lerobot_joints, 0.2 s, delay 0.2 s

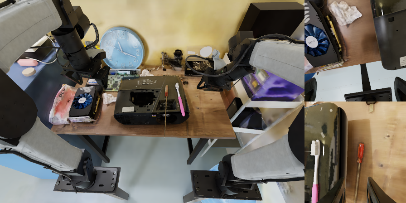R joints -4 82 61 -47 -24 -1, 323 -187 146, 36 38 -85, 9 -92 -37, 29. L joints 0 89 88 -86 0 12, 274 232 209, 5 0 -100, -20 -98 -1, 98. Camera -80 -6 548, 63 4 -78, 4 -100 -2
{"right_j1.pos": -4.5, "right_j2.pos": 82.5, "right_j3.pos": 60.8, "right_j4.pos": -46.7, "right_j5.pos": -23.9, "right_j6.pos": -0.8, "right_grip.pos": 29, "left_j1.pos": 0.4, "left_j2.pos": 88.9, "left_j3.pos": 87.8, "left_j4.pos": -85.8, "left_j5.pos": 0.2, "left_j6.pos": 12.1, "left_grip.pos": 99}

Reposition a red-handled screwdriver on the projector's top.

{"right_j1.pos": -6.3, "right_j2.pos": 84.3, "right_j3.pos": 50.3, "right_j4.pos": -32.5, "right_j5.pos": -31.3, "right_j6.pos": -4.3, "right_grip.pos": 30, "left_j1.pos": 0.4, "left_j2.pos": 88.9, "left_j3.pos": 87.8, "left_j4.pos": -85.8, "left_j5.pos": 0.2, "left_j6.pos": 12.1, "left_grip.pos": 100}
